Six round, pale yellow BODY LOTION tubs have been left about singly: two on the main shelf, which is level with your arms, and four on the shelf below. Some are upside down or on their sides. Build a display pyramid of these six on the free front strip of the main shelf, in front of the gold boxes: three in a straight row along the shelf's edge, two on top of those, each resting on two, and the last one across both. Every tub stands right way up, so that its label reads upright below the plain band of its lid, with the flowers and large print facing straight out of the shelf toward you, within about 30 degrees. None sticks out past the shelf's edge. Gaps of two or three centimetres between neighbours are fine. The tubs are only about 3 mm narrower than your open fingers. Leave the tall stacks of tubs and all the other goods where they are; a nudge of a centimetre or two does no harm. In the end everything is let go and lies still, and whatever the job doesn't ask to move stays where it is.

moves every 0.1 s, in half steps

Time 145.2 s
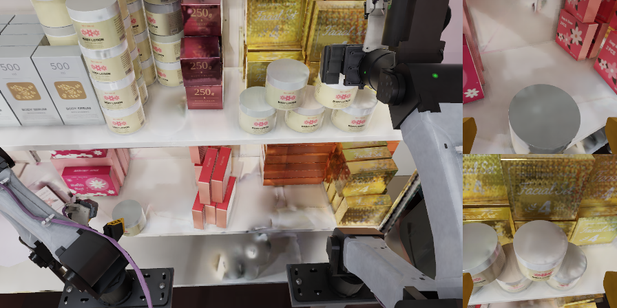C548 R558582382505543590600496497092 L411708379544527586590490457092

R507472487486450501500 L485568463489480493500
R509474487490450503500 L493574461487480491500
R511468485493450505500 L495576461487480491500
R517464485499452508500 L501578462485482493500
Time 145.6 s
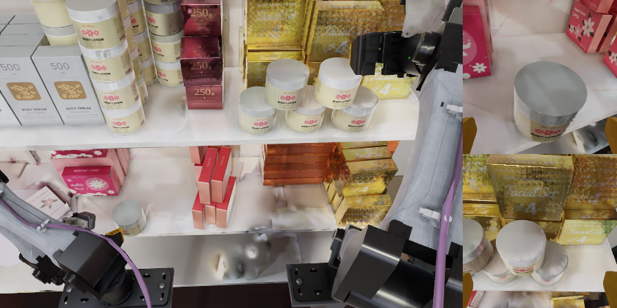C548 R568577381497547588600496506092 L409716374537527589593485466092

R519462486503452508500 L506578460485482493500
R521468486507456511500 L513574463485484491500
R517470487509460511500 L519566466485486489500
R499476490511466511500 L521554472487490489500
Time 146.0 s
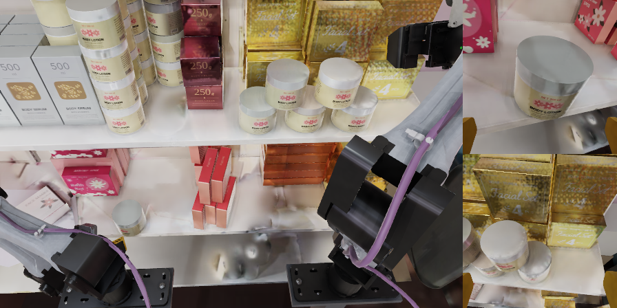C548 R580573380489547587599497514092 L410723370532529590594481473092

R495478492511472511500 L520544480489494491500
R495478493509480509500 L518540483491496493500
R504480496509486509500 L522538484491496493500
R498486498507486511500 L521536486491496493500
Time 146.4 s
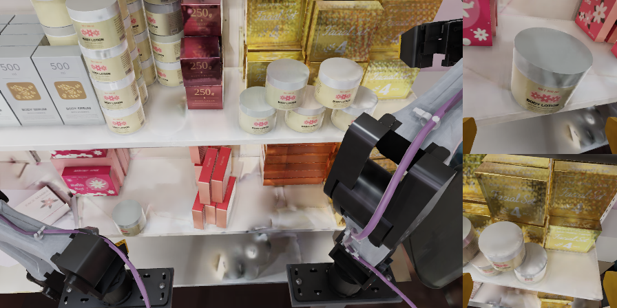C548 R583571379485545588598496518092 L411725369531529590594479474092

R496490500505490510500 L519536494492500497500
R494490501505492510500 L514534501494504499500
R494490501505494510500 L514534503494506501500
R494490501505494510500 L518532506494508501500
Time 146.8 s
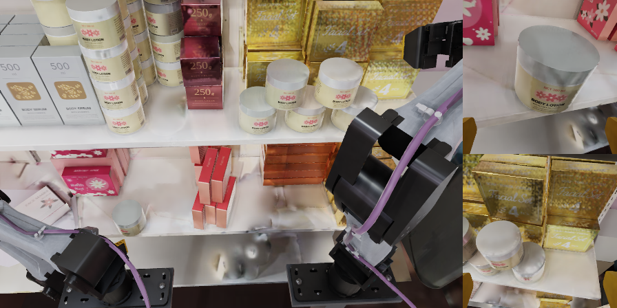C548 R584572379486545588598497518092 L409726370531529590595481473092

R494490503505494510500 L524532506494508499500
R492490503503492510500 L523532508494510499500
R492490503503492510500 L524532506494508499500
R492490503503492510500 L524530500492506497500
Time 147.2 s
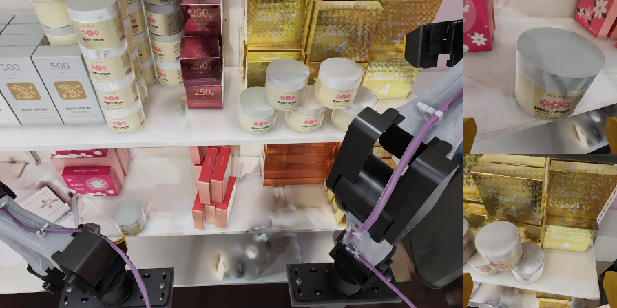C548 R584571379486545588598497518092 L409727373534529589594485469092

R490492501503492510500 L527528492492502495500
R490494501503494508500 L523528490492502495500
R490494501503494506500 L523528488492500495500
R492496499504496504500 L523528490492500495500
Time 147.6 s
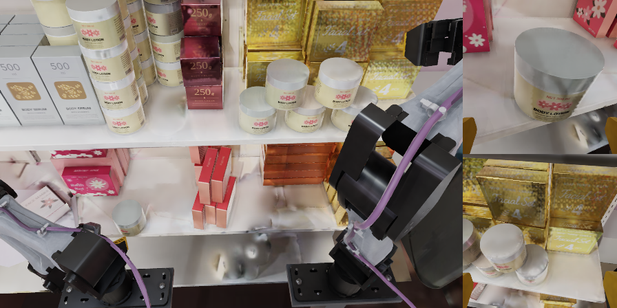C548 R584571379482544588598500520092 L410727373535529589594485468092

R494496499 L523528488490500495500
L519524490492500497500
L508516495
L502510500
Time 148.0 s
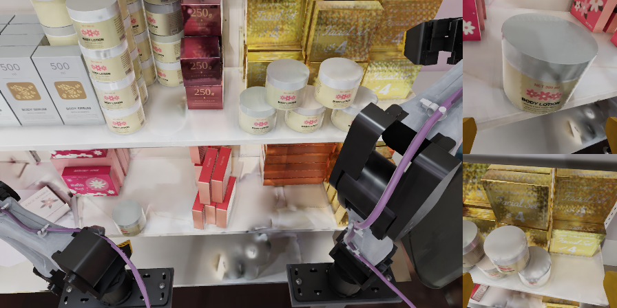C548 R583570379481542589598501521092 L412730372536531588593482469092

L500504500
hold
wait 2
L499504512502506502500
L500508522503510506500
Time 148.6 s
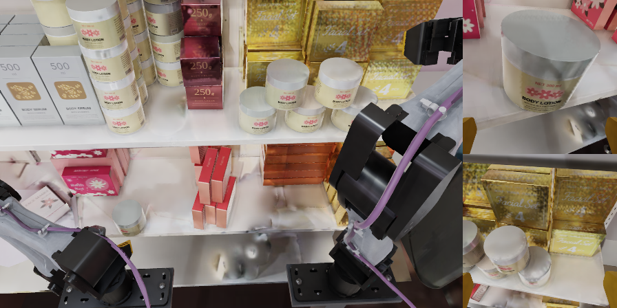C548 R583570379481542589598501521092 L412730372536531588593483468092

L505510533505514508500
L513510533505516507500
L515508531505516507500
L513508533505516507500
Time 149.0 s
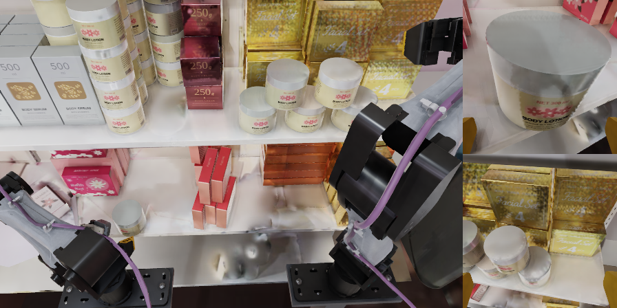C548 R583570379481542589598501521092 L414732377542531585591488459092

L511504529505514507500
L512504525504512504500
L510502521504510504500
L508502521504510504500
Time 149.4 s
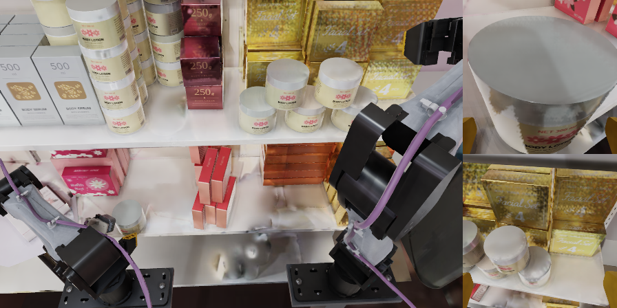C548 R583570379481542589598501521092 L416733382548530582587493452092

L506502519504510504500
L506500519504508502500
L508500519504508502500
L510498519504508502500
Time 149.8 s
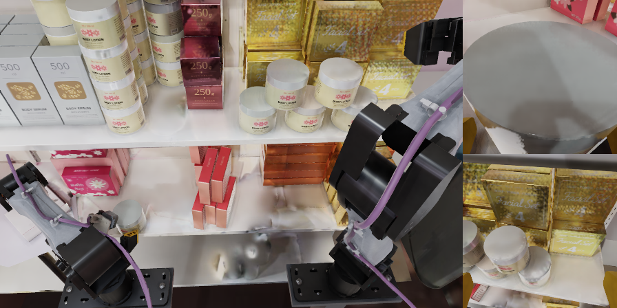C548 R583570379481542589598501521092 L416733386551530581585496448092

L510498519504510504500
L510496519504508502500
L510496519504508502500
L511496517504508502500
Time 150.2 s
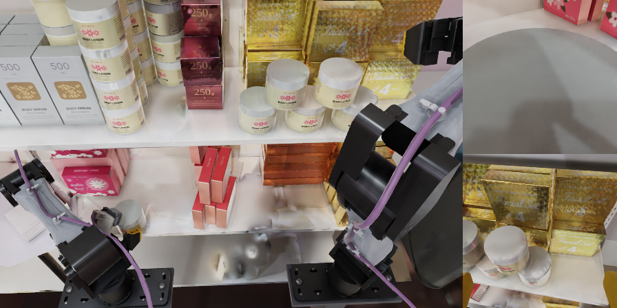C548 R583570379481542589598500521092 L419733388554530579583499444092

L509496515502506502500
L509496513502506500500
L511496511502506500500
L513496511502508500500
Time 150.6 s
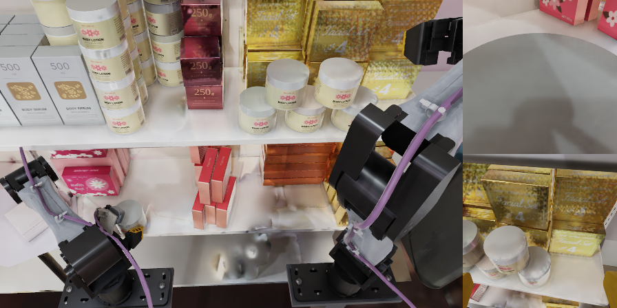C548 R583570379481542589598500521092 L420733390556530577581500441092

L509496509
L506496505
L502496502
L502496502
L502496502
L502496502
L502496502
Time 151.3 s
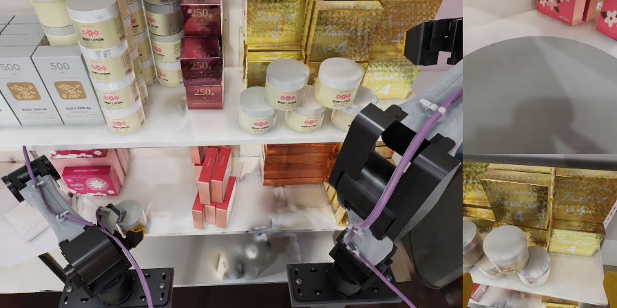C548 R583570379481543589598500520092 L421733390557530576580500440092

L502496502
L502494502
L500494502
L500494500
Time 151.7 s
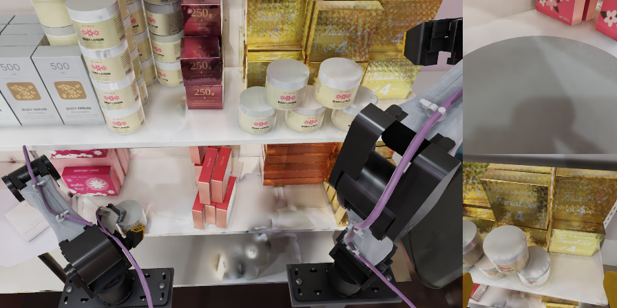C548 R583570379481543589598500520092 L421733390557530576580500440092

L500496500
L500494502
L500494502
L500494502
L500494502
L500494502
L500496502
L498496502
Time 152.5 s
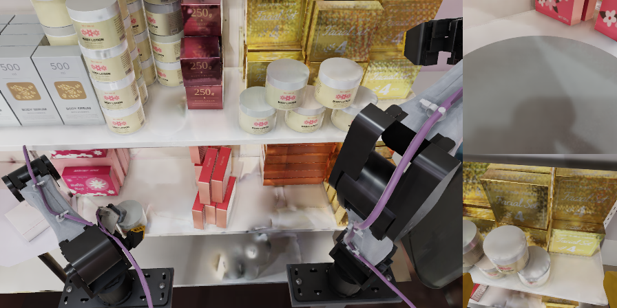C548 R583570379481543589598500520092 L421733390558530576580500439092

L498496502
L498496502
L498496502
L498496504
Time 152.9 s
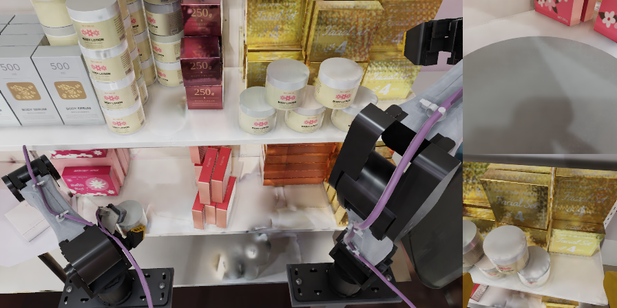C548 R583570379481543589598500520092 L421733390558530576579500439092

L498496504
L496496504
L496496504502500502481
L496498504502498502481
L496500502502498502484
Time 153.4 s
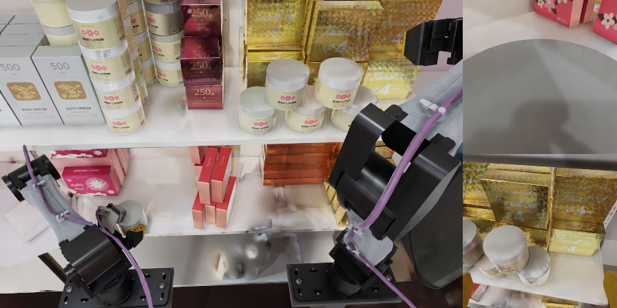C548 R583570379481543589598500520092 L422733390558529576579500439090

L496500504502498502484
L496500504500498502484
L498472500504502500490
L503444494506504499490
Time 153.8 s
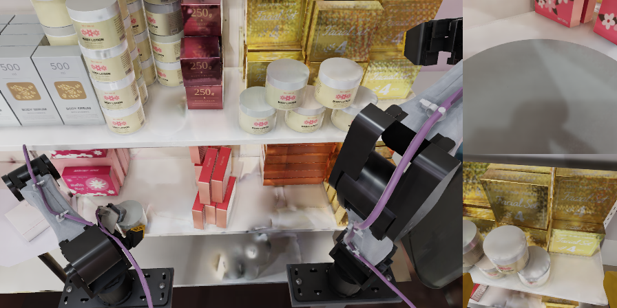C548 R583570379481543589598500520092 L422732390558530576579498439090

L511420491500504500490
L515410491496504504490
L527412488489504507490
L539422485485506511490
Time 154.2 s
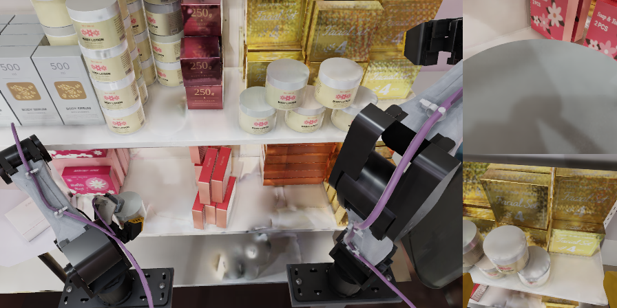C548 R583570379481543589598500520092 L425717389559533574579497438090

L544438482483506511490
L546446478481506508490
L544448476479504508490
L548444474477504508490
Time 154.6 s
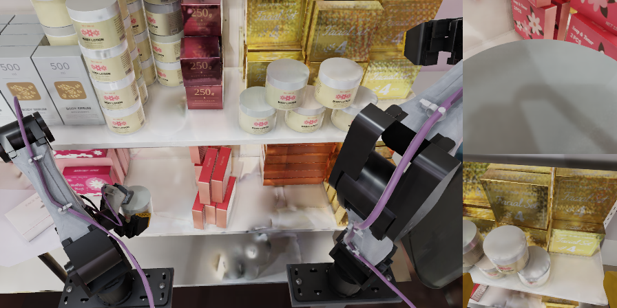C548 R583570379481543589598500520092 L433707386560543568576496435090

L553444471477504508490
L557448469477504508490
L557452467477504508490
L559458465475502508490
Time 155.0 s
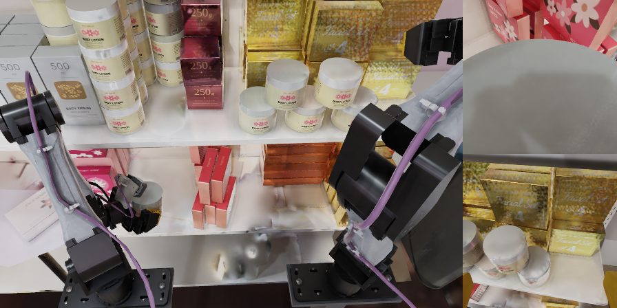C548 R583570379481543589598500520092 L443697381561552560573493432090

L559460465475502510490
L557464465475502510490
L559466465477502510490
L559470467477500510490
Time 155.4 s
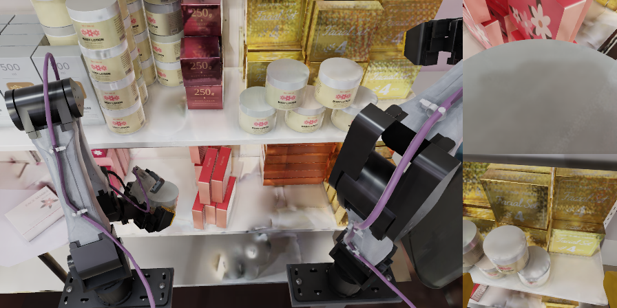C548 R583570379481543589598500520092 L453690376561560552570490429090

L559474469477500512490
L560474477481498512490
L559472489485496513490
L553476497489494513490
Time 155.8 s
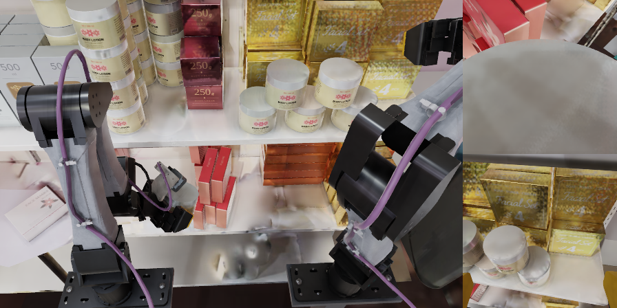C548 R583570379481543589598500520092 L468683370561567541565487425090

L552474507491492511490
L551472515495490512490
L550468523499490510490
L554462527503488508490
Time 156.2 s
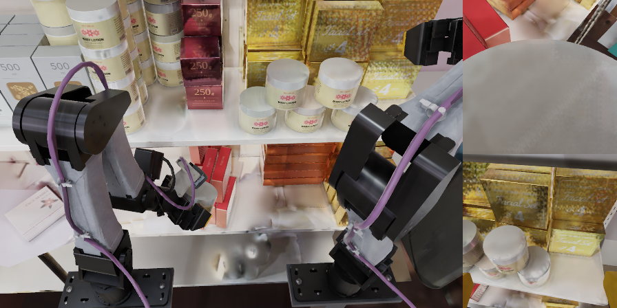C548 R583570379481543589598500520092 L479678368560571536562486423090

L555456533505484507490
L561450541510484505490
L564440546514482503490
L564434548516480501490
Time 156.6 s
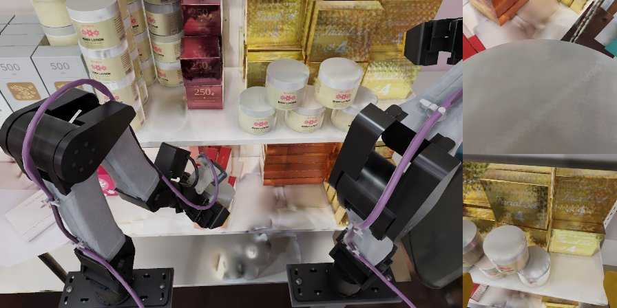C548 R583570379481543589598500520092 L490673366559573534562487423090

L564430546518478500490
L564422546520476498490
L564416548522472496490
L564410550525472492490
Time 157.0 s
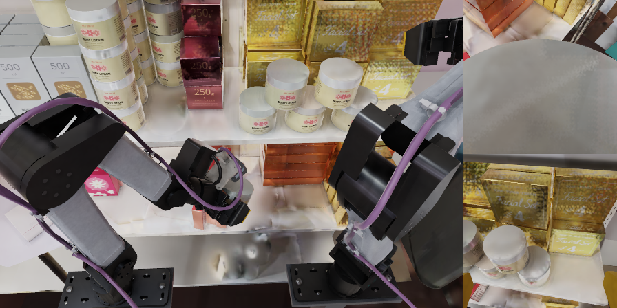C548 R583570379481543589598500520092 L501666364557573537564488424090

L564402554527470490490
L564396554529468489490
L564388554531468487490
L564382554531466485490
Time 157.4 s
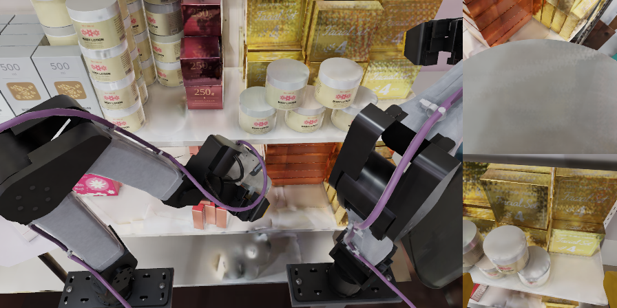C548 R583570379481543589598500520092 L510658363556571542568491427090

L564376554533464485490
L564374554534464483490
L562368554534464483490
L557364555534462481490
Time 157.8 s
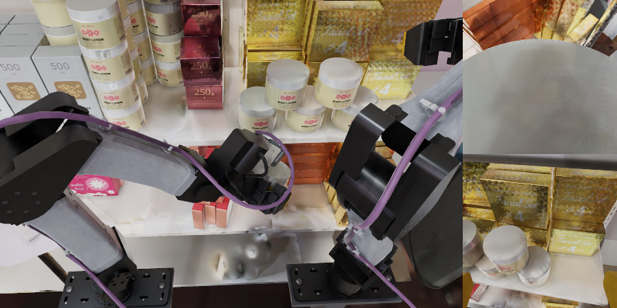C548 R583570379481543589598500520092 L520648363554568550572494431090

L555362555536460481490
L554360553536460479490
L550362553536460479490
L545366554534460481490
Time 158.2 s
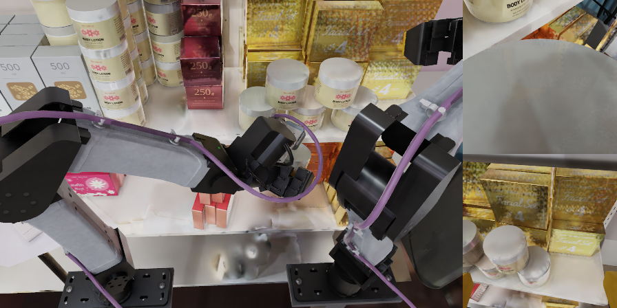C548 R583570379481543589598500520092 L528634364553560560577496437090

L541368558534458483490
L539370558534458483490
L537372555534458483490
L533370559533456485490
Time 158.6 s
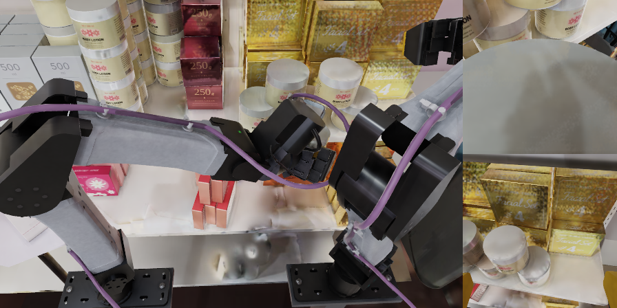C548 R583570379481543589598500520092 L536621367548553570583498444090

L531368563533456485490
L526368565533456487490
L518374568533456489490
L514384569531458491490
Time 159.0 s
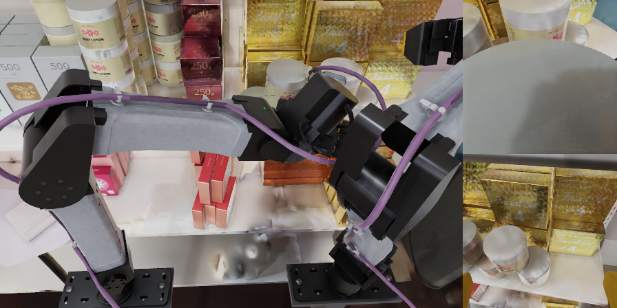C548 R583570379481543589598500520092 L542608372542546578588500453090

L506398565529460493490
L503410560527462492490
L497418556525466490490
L495424552523470488490
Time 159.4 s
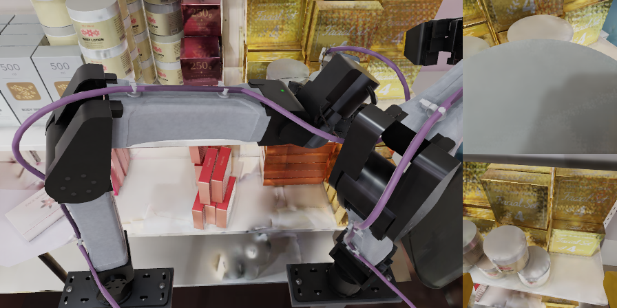C548 R583570379481543589598500520092 L545602376537543583591503458090

L496428550523472486490
L496428548521472486490
L496428548521472486490
L496428550521472486490
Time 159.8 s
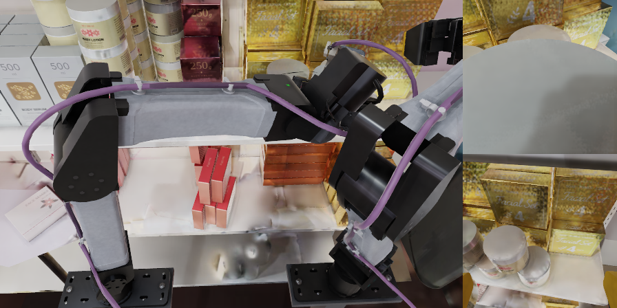C548 R583570379481543589598500520092 L547599377536541584591503459090

L494428550521472486490
L492430549521472486490
L488436547521474486490
L486442543519474488490
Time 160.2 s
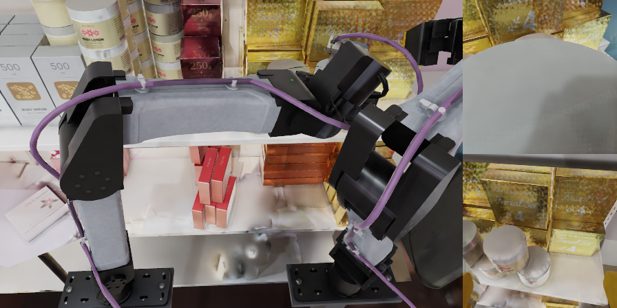C548 R583570379481543589598500520092 L548597378535540585592502461090

L484444541519476488490
L484444541519476488490
L486444541519476488490
L487446537519476488490
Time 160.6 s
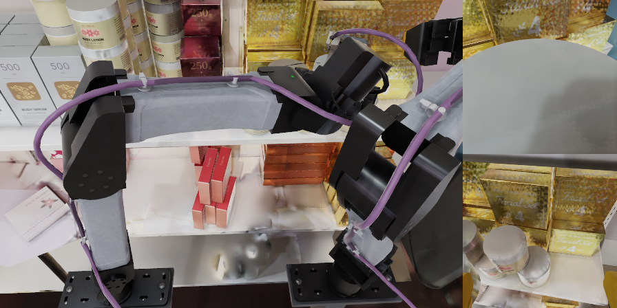C548 R583570379481543589598500520092 L547595380533538586593501464090

L488454527517480489490
L488466517513486491490
L491480509508490497490
L493490505506494499490
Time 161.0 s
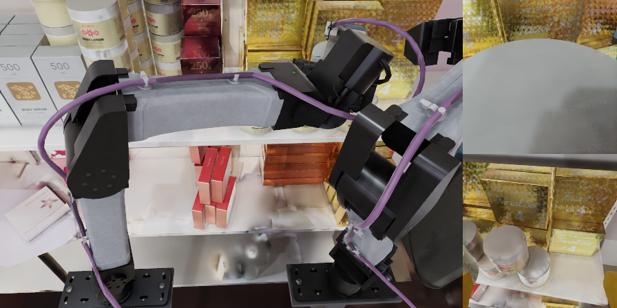C548 R583570379481543589598500520092 L546591383529531591595499470090

L498494504
L500500500
L500504498
L502506498
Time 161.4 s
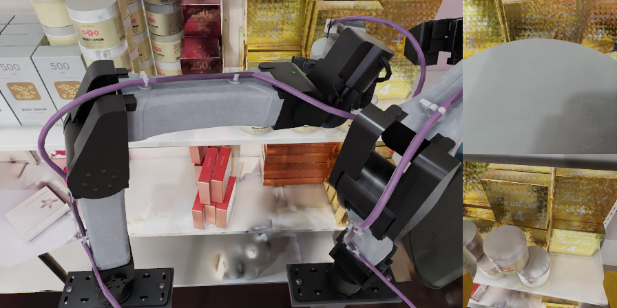C548 R583570379481543589598500520092 L546590383527530591596499472090

L502506498
L502506498
L502506498
L502506498
L502506498
L500506498
L500506498
L500506498
L500506498
L500506498
L500504498
L511498517500504498490
L519492534500508496490
L520490550501508494490
L519482558503508492490
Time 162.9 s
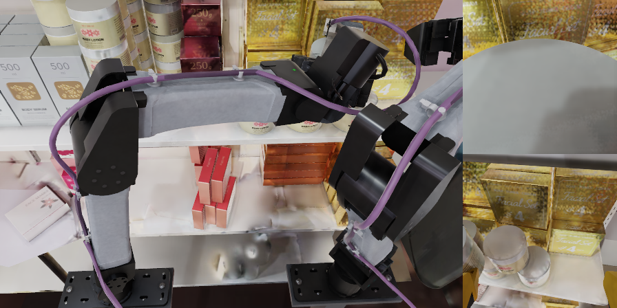C548 R583570379481543589598500520092 L546592389527532591596501471090

L517472558505508490490
L515464554505508488490
L515466554505508488490
L513468553505508488490
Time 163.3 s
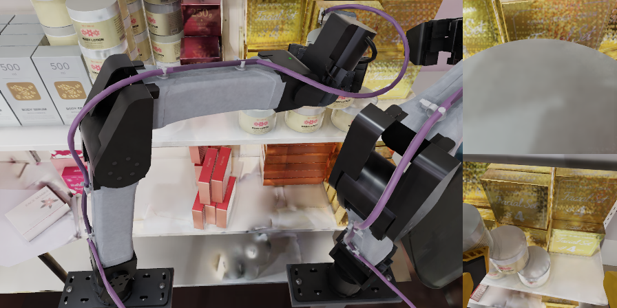C548 R583570379481543589598500520092 L546592397528531591595501470090

L512478551505506490490
L512482545505506490490
L513480531505506490490
L512482521505506490490
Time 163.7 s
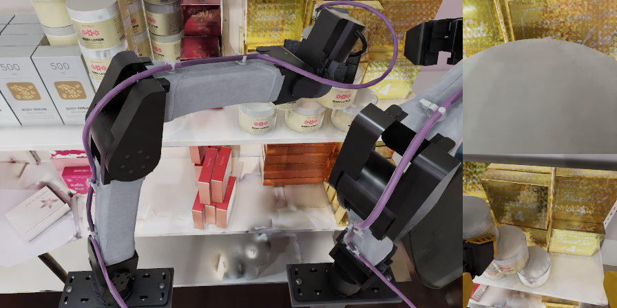C548 R583570379481543589598500520092 L545595405527533591596502471090

L511480515505504490490
L509480513505502490490
L509482511505502490490
L507488511503502492490
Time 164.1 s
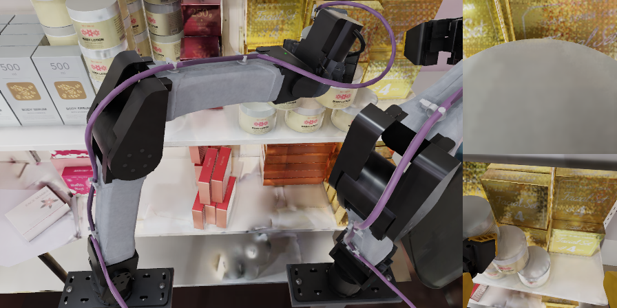C548 R583570379481543589598500520092 L545595406527532591596502471090

L505492508503502492490
L503496508503500492490
L503500506503500494490
L503500506503500494490
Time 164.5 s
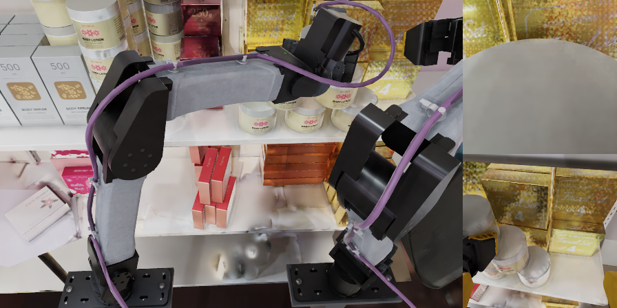C548 R583570379481543589598500520092 L545595406527532591596501471090

L504502504
L504502504
L504504504
L504504504
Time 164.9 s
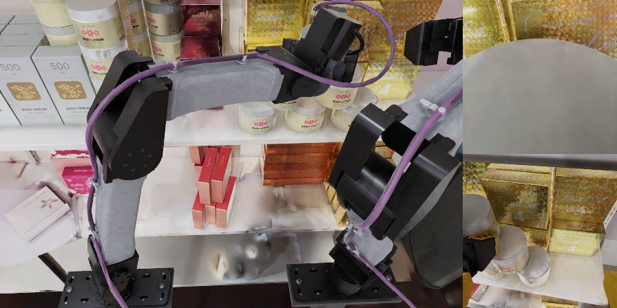C548 R583570379481543589598500520092 L545595406527531591596501471090

L502504504
L502504504
L502504504
L502500502
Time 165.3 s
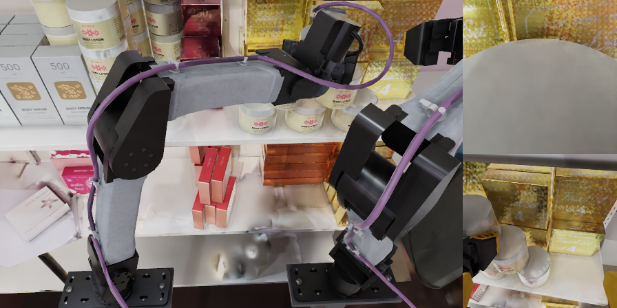C548 R583570379481543589598500520092 L545596407527531591596500471090

hold
hold
hold
hold
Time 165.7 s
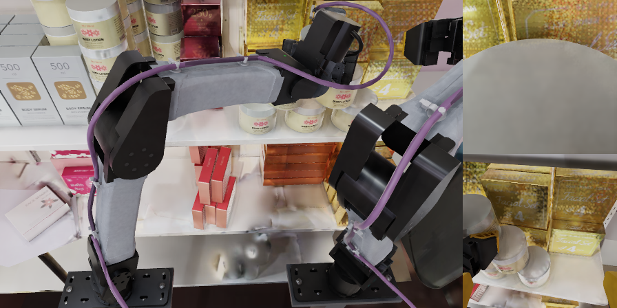C548 R583570379481543589598500520092 L545595407527530591596500471090

L500500498498502500514
hold
hold
L498508496
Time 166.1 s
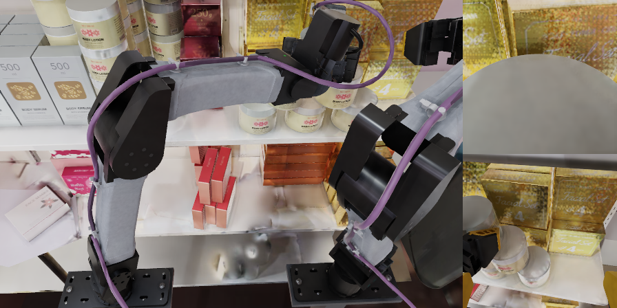C548 R583570379481543589598500520092 L546594408528528592596497471092

L496514496495500508500
L496514496495500508500
L493536485491502513500
L492560475484504519500
L489566465484506521500
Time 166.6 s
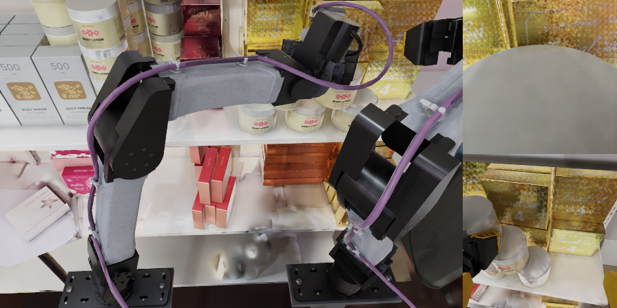C548 R583570379481543589598500520092 L545597407528531591596500471092

L484564454484508521500
L479544444487508515500
L476520434491508511500
L471522423489512513500
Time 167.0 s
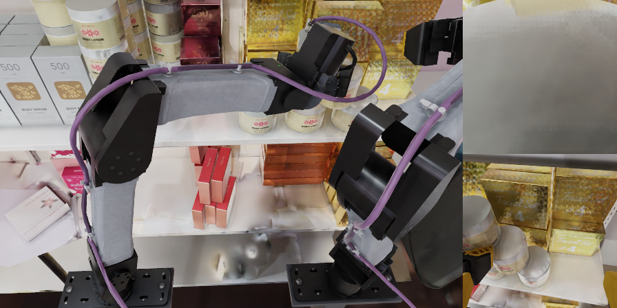C548 R583570379481543589598500520092 L542601401529536589595503468092

L465526419487512513500
L453530424485510515500
L442532429480508516500
L431528438479504514500
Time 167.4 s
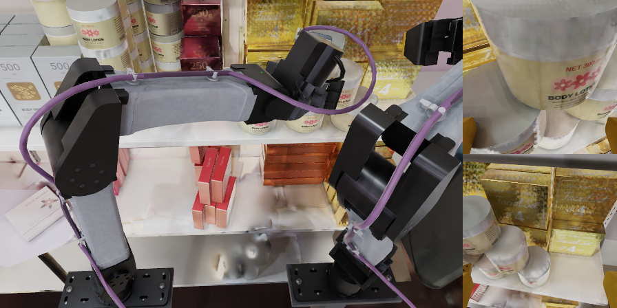C548 R583570379481543589598500520092 L536602393531541586593505464092

L423530441477502514500
L417530444477502514500
L412530450477500514500
L410532454475498514500
